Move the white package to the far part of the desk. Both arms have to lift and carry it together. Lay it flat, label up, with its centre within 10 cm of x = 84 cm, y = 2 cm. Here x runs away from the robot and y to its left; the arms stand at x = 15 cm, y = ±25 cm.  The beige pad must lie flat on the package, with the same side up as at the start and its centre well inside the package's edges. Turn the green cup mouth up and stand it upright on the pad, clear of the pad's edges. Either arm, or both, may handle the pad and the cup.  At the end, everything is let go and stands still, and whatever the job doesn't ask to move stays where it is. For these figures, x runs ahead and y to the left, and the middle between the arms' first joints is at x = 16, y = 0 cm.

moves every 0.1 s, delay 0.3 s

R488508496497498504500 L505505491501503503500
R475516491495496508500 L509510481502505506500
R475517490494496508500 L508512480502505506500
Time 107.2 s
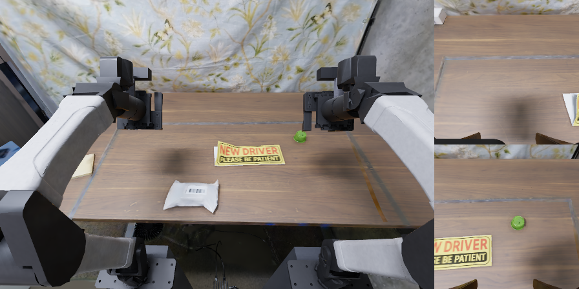C546 R574606365504570572600500496075 L447605369502569572600500497073

R468525486491495512495 L509519476500507509500
R465534481487494515495 L507524477500507512500
R468534481486494514500 L505524480499506511500
R465536479484492517500 L505524478500507513500
R463538478482491519500 L505522478502508515500
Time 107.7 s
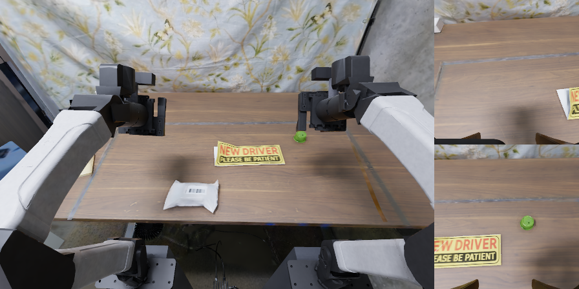C546 R567607365496571571600507500067 L452605362504565576599506490073

R459544475478489521493 L507525474502510518500
R456548473475488523493 L507526472502511519500
R456548472474488523500 L504524475503510519500
R456546470474488524500 L502524477503510519500
R457542469475488524493 L501524478504509520500
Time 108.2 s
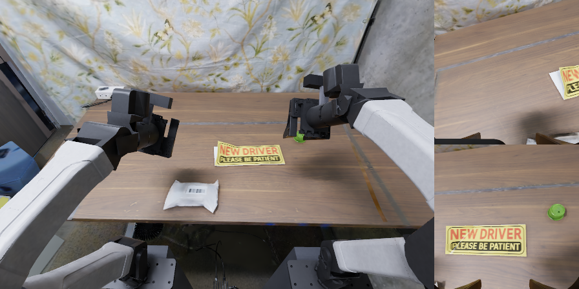C546 R556613362475574562596526508060 L458610352507561579595520476073

R457539470476488524494 L501524478504509520500
R458536471476488524500 L502524478504509521500
R458534474478488524500 L500524479504508521500
R458533475479488524494 L500524479504508521495
R458531476480489524494 L498524479504507521495
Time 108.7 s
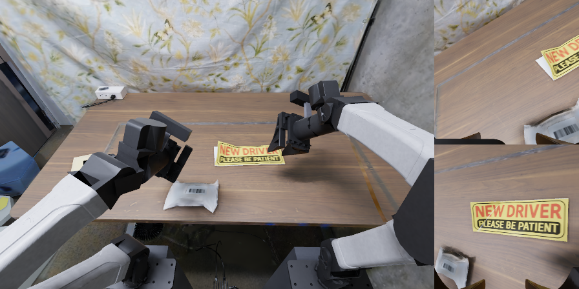C546 R542624356449576540585550512057 L463616342511556582584539462073

R457530476480489524500 L498524478504507522500
R457529477480489524500 L496526477504507523500
R456529476481489524494 L494528476504506523500
R456529476481490523494 L491530476504505524500
R467522479485493518500 L487525483503501520500
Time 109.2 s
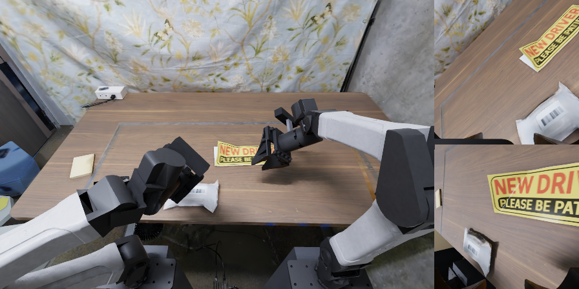C546 R528634350427566517568572511051 L470619334518550585567556452067

R467521482486494516500 L487525483504501519500
R467520484488495515500 L489525483505501519500
R471520485488496513500 L490526483504502519500
R474520484489497509500 L490527485504501520500
R479515488491499506500 L489524488505501518500
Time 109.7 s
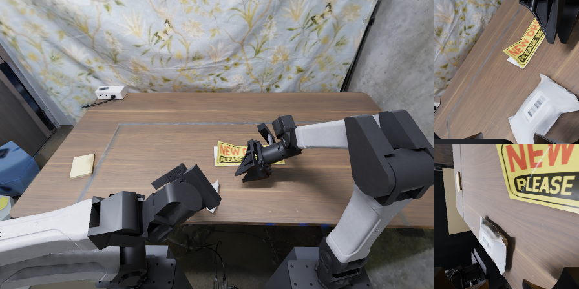C546 R514641346414551502551586507045 L475624326523547585553567449067

R481514490493500504500 L491523488506502517500
R487513489493500502500 L488519493505500514500
R491515488492500501500 L487517497505499512500
R494516488491500500500 L488515499505500511500
R494518487491500500500 L490515499505501511500
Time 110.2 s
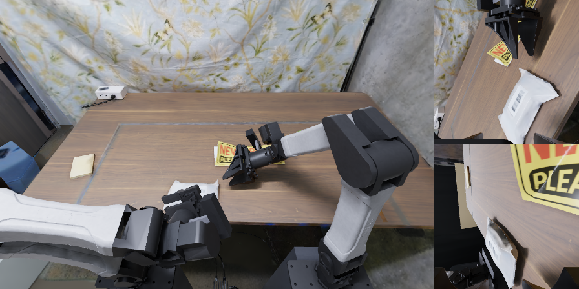C546 R505644345411545498545589506045 L478631319522548585538576447067

R495518486491500499500 L491515499504502511500
R495518486491500499500 L493514499504501510500
R496518487491500498500 L495513499504502509500
R496520487491500498500 L496513499504502508500
R499520487491501497500 L495511500504501506500
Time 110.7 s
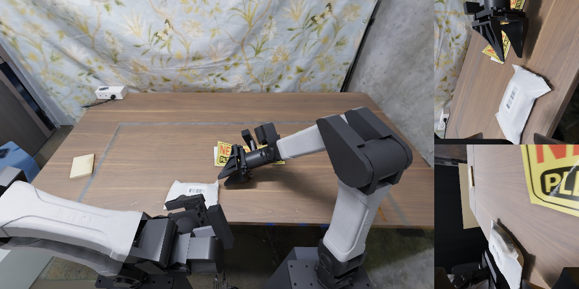C546 R502644345410543498543590507045 L478634318520548585532579448067

R501519488492501497500 L494509501504500505500
R503518488492501497500 L493507502503500505500
R503519488492501497500 L493507502503500505500
R503519487492501497500 L492507502503500505500
R504519487492501496500 L492507502503500505500
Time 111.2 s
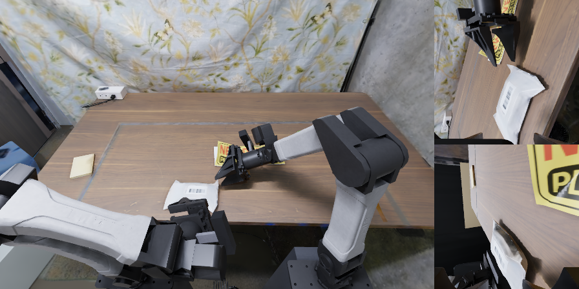C546 R500644345409542498542591506045 L479636317520548586529580448067

R503517488492500497500 L493505501503500505500
R502511493495500498500 L496502501
R501505497497500499500
R501501498 L498500501
hold
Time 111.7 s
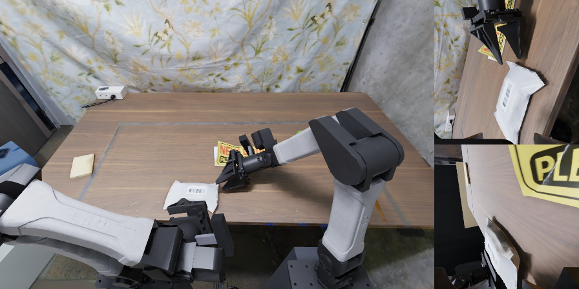C546 R501648342410544496544590501045 L478638318518547587526583450067

hold
hold
R492504498
R484507496
R477508497
R475506500
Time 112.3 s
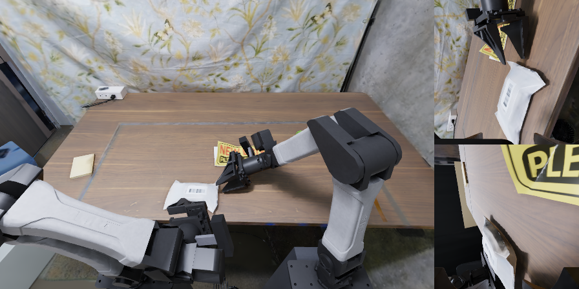C546 R501649342410544495544590500045 L477638318518546587526583451067

R480502505503502501500
R485501508504502501500
R491501508503502500500
R495501508503502500500
R496501507503501500500
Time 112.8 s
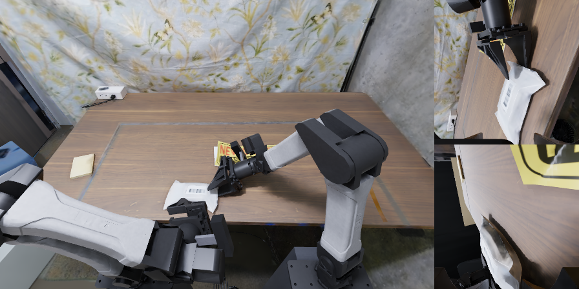C546 R493651339411544493545589498044 L477638318518546587526583451067

R496501507504501500500
R496501507504501500460
R496501507504501500460
R497499506504500501469
R498497506503500501480
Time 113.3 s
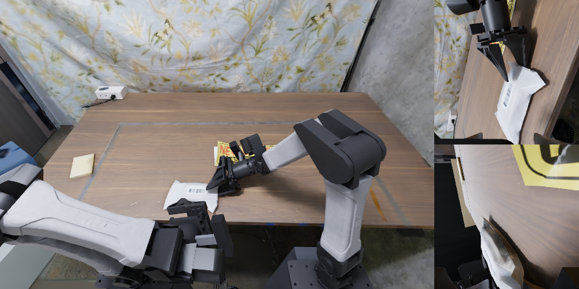C546 R493651339411545493545589497031 L477638318518546587526583451067

R499498505502500501480
R499498505502500501480
R499488504
R500478503
R500478501495501497490
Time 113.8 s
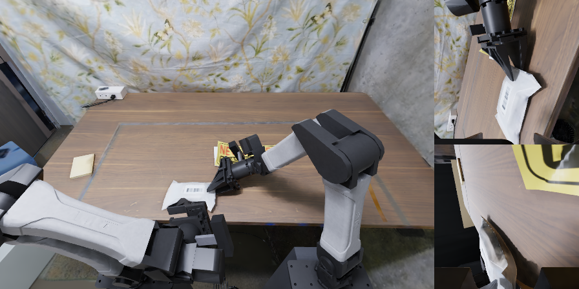C546 R492652340411545494545589499021 L477638318518546587526583451067

R501479498487501494490
R502480496482501492490
R503482493478501491490
R504486489474502490490
R505490486472502489490
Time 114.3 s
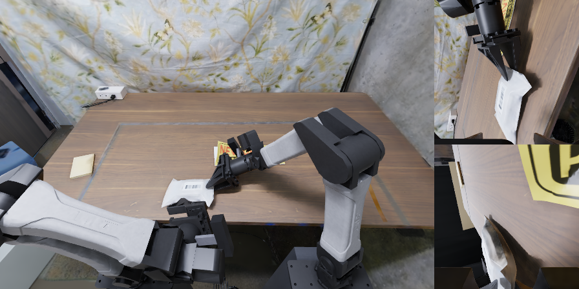C546 R491648343412548493548587494020 L477638318518546587526583451067

R505494485476501491490
R506498485481501494490
R506499485486500496490
R506500485488500497490
R505500486488500497490
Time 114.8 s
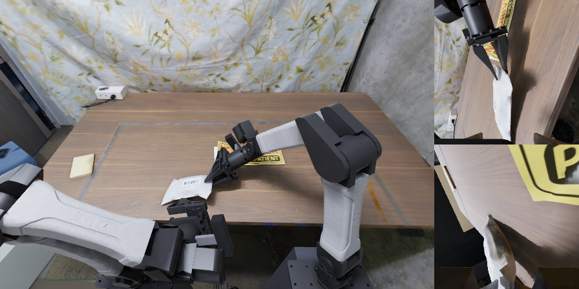C546 R490644343417554487555581479019 L477638318518546587526583451067

R505500486489500497490
R505500487490500497490
R504501490492500498490
R503501492494500498490
R502501495497500499490
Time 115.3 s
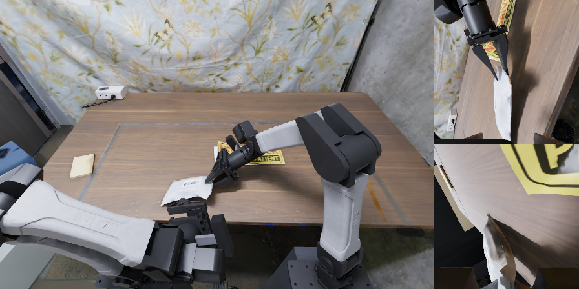C546 R491644342417554484556579474019 L477638318518546587526583451067

R501501498
hold
hold
hold
L500509511
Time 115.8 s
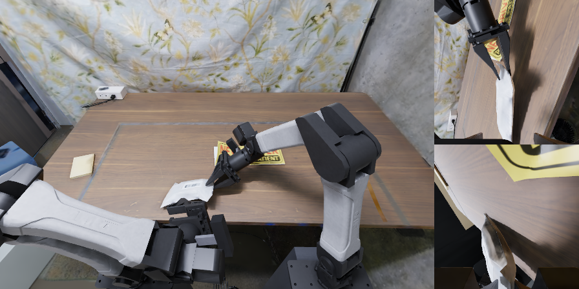C546 R492644340418554481557576470019 L477638318518546587526583451067

L500518523
L503516521
L517511522499504495500
L530507526499506492500
L528506526500504491500
L527504522501506492500
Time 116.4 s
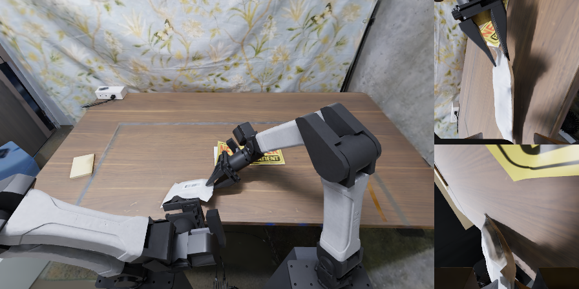C546 R492644340418554481557576470019 L472644324511547587521585451067

L527498513501507492487
L523495508501506492487
L517494505501504493495
L513495504501503495507
L510496503501502495500
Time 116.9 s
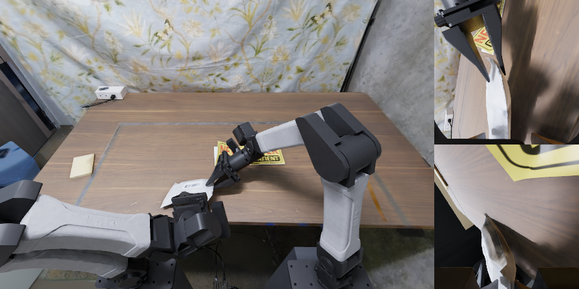C546 R492644340418554481557576470019 L475648330514548586523583450047

L509496503501501496500
L507497502501501496500
L504498501
L502499501500500498460
L501500500500500500460
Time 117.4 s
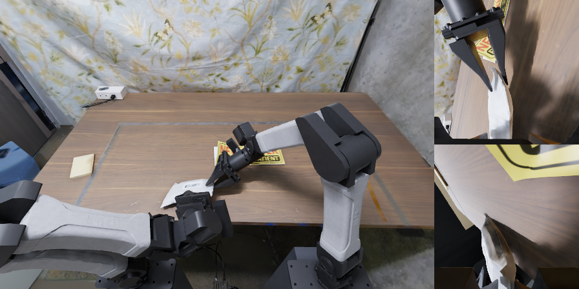C546 R492644340418554481557576470019 L478647331518547586525583450054

L500500500500500500460
R500499501500500500484 L500502499499500500479
R499499501500500500484 L500502498499500500481
R499499501500500500484 L500502498499500500481
L500502498499500500481
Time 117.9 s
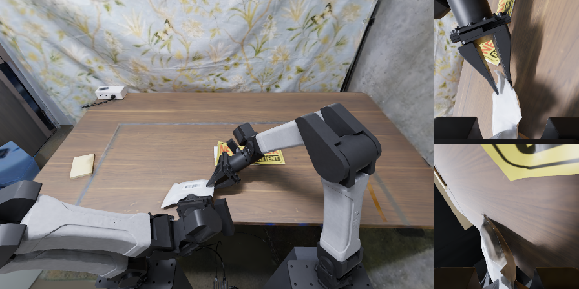C546 R492645339418554481558576470017 L479646332518546587526583451020

R498486501 L499490499
R497474501 L499477499
R500462512501502500490 L501465511499502500490
R503452523502505501490 L503456524500504500490
R507452534504507502490 L507456537502507500490
R511455537503509502490 L512458542504511501490
R512462533501509501490 L513466539504513503490
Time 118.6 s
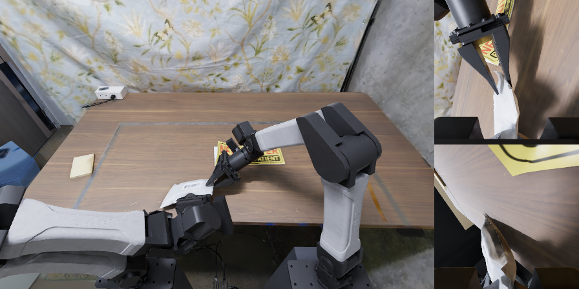C546 R491641341419555480559575468016 L478642333519549585527580447019

R513468534500510501490 L514471541505515503490
R513472537500511501490 L515475544505515503490
R512476536500510501490 L514479543505515503490
R510480537500511502490 L513482544505516504490
R510483538499511502490 L512485544505517504490
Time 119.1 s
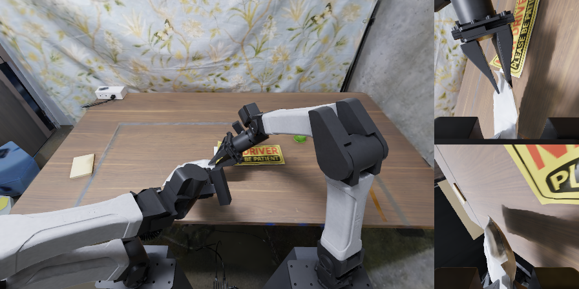C546 R495631355417556492554576464015 L480633349528550582524579444019

R509485535499511503490 L512486542505516504490
R508484538500511504490 L511485544506516504490
R507484541501512504490 L511485546506516503490
R505483540502511504490 L510484545507515503490
R505484542503512504490 L510484547508515503490
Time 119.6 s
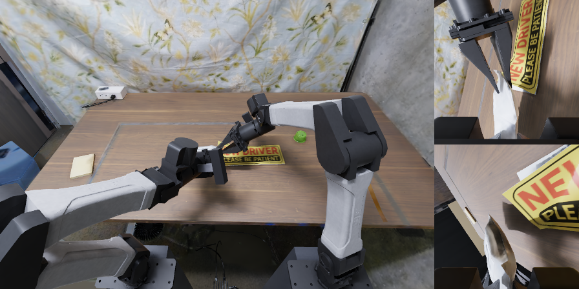C546 R499630368418558503550573454014 L484632364542551575516578439019

R505484543504513505490 L510484548508516502490
R505484542505512505490 L510485547508515502490
R505484543505512505490 L510485548509516502490
R504484545505512504490 L510484550509516502490
R504484544505511504490 L509484548509515502490
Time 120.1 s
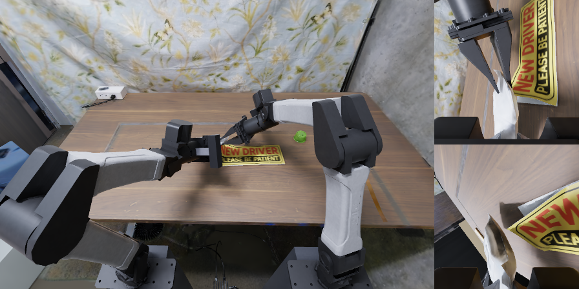C546 R502632381421559516542572445014 L486634379554552566506576435019

R504485544505511504490 L509485548509515501490
R504488543504511504490 L509488547508515501490
R504491541504511504490 L509491544507514502490
R504494541503511504490 L510494545507514502490
R504496542503511504490 L510495545507514502490
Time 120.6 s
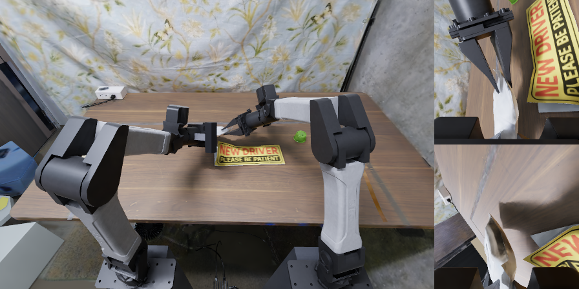C546 R505632395425559530533573441014 L489634396565550558496578437019

R503496541503510504490 L509495544507513501490
R503499541503509504490 L509499543506512501490
R503502540503508504490 L509502543506512501490
R503503539503508503490 L509503541506511501490
R503504535503506503490 L509503536506510501490
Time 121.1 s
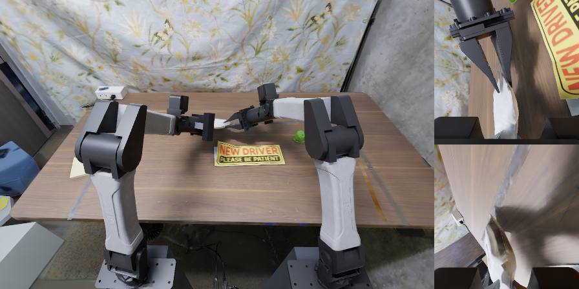C546 R507636409430558541524574437014 L491638413572549549488578439019

R502502530503504503490 L507502530506509501490
R501500527503503503490 L507500526506508501490
R501501521502503503490 L507501521505507501490
R501501514501502503490 L506500513503506501490
R501502512 L505502510502504501490
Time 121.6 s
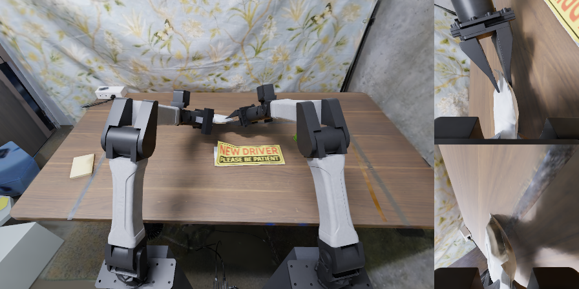C546 R508641422434557548518575437014 L493643426577548543483580442019

R500503511 L505503509501503501490
R501505512 L505505510501503501490
R502506510 L505506509
R502507509 L505507508
R502507508 L505509506
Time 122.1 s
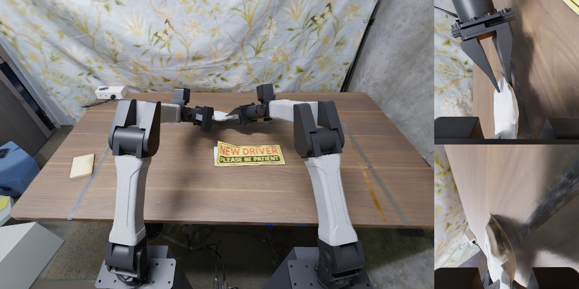C546 R509641426434555551516577438014 L493644431578547543482581445019

R502507506497499501490 L505509504
R502507503497499501490 L505508501
R502506500496499501490 L505508498498502501490
R502506499496499501490 L505508497497502501490
R502506499496499501490 L505508497497502501490
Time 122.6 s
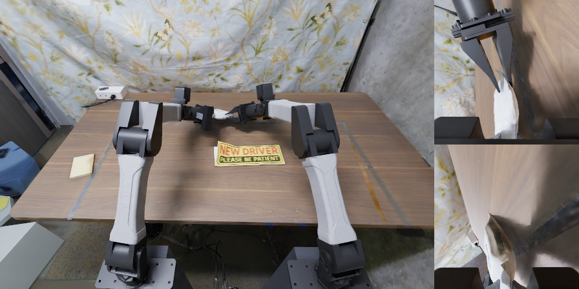C546 R509642430434554552515578439014 L493644435578546543481582447018

R502506498496499501490 L505508497497502501490
R502506498497499501490 L505508496497502501490
R502506497497499501490 L505508496497502501490
R502505497497499500490 L504508496
R501505497 L504508496
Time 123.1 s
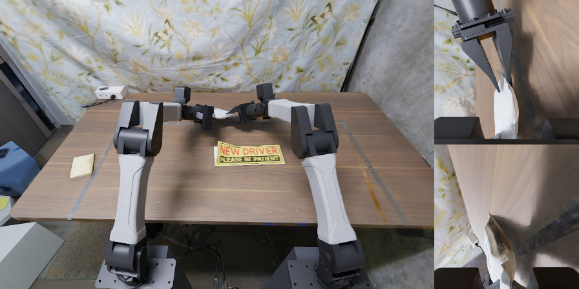C546 R509642430434554552515578439014 L494644435578546543481582447018

R500505497 L503507496
R500505497 L503507496
R500504497 L503507496
R500504497 L502507496
R499503497 L502507496
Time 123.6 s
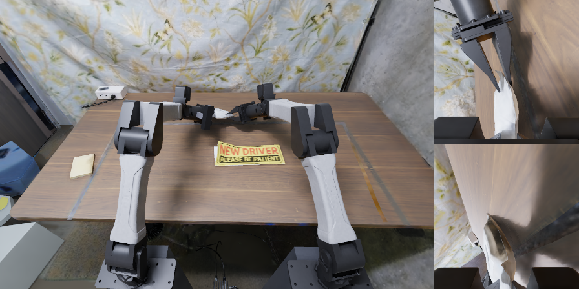C546 R509643430433554551515577438014 L494644435578546542479582447018

R499503498 L501506497
R498502498 L501506497
R498502498 L501506497
R499502498 L500506497
R500502499 L500505498
R500502499 L500506498
L500506498
L500505498
L499505498
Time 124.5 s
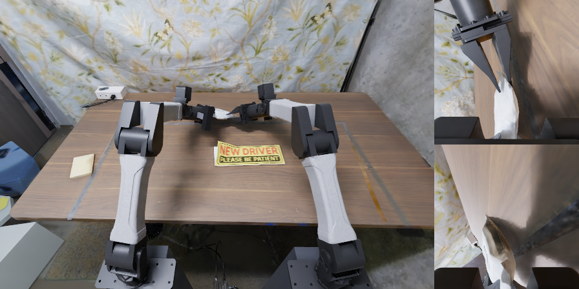C546 R510643430434555551515576437014 L495644435578547541479582447018

L499505498
L499505498
L499505498
L499505498
L499505498
R499502499 L499506498498499500533
R499503499 L499507498499499500533
R499503499 L490496493498506490529
R498497501 L479474493503513481507
R498488504503501502490 L470456493507517475500
R497485505504501503490 L461449492509517473500
R497491506513501501490 L448440494512509480500
R498497507523500500489 L442429496515503487500
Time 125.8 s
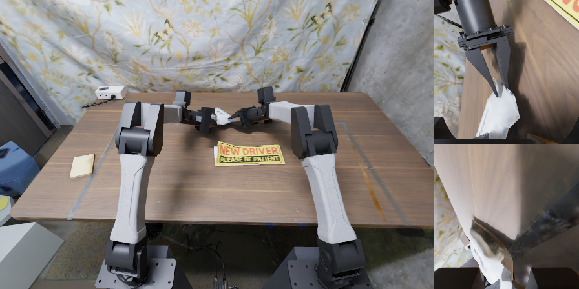C546 R511648428434558548517574435013 L495649428587540528486575436049

R498500507527500496489 L438427495514492492500
R500498510528500492490 L436421496515483495500
R501498512525500490490 L434416499515475497500
R503498512522502489491 L432413511518471499500
R505496511516503491491 L431416520518467502500
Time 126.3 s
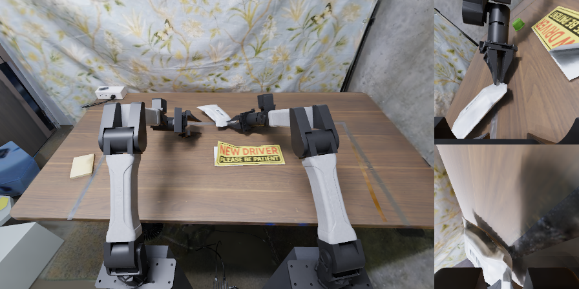C546 R509651427432548555517584448010 L477651415594526523504557418049

R507495510512504493492 L429422522517464504500
R509493510508504494533 L430427522514463505500
R509493510507504495533 L430430521512462506500
R510492510507504495529 L429432520511461507500
R512496508506504494508 L428434518510461508500
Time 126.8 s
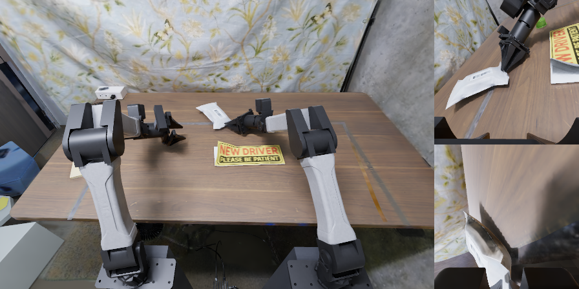C546 R508653428433544560523589461011 L461645405583530546535535413049

R524500511504507494500 L428436516509461508500
R534498515504509495500 L427439514507461508500
R546487519503511495500 L428443509503461507500
R558475522503513495500 L428448505501461507500
R568461510503512493500 L428450502499461507500
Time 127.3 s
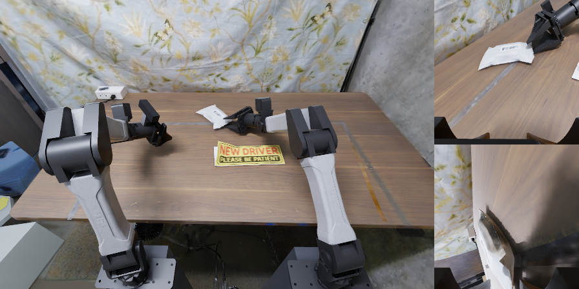C546 R508651429433541562524591465039 L445642402560543567568516428049

R569447496504509492500 L428449502499462507500
R560441478509500485506 L426446503499462508500
R547434469515491479506 L425441506500463509500
R538436465519484473508 L424440506500463510500
R534444461519481470505 L425442504499464510500
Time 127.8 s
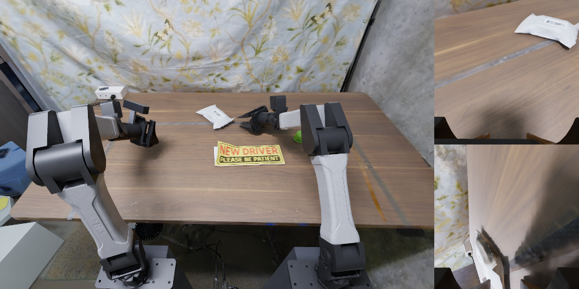C546 R529649428445550567527586457042 L431646394534564569592495460049

R532455460518479467508 L424448500497464509500
R535465459516479466505 L424456497495464508500
R538470460516480464508 L423466493492465508500
R539472461516481463505 L424473489490466507500
R540471461517481463508 L423474487489467507500
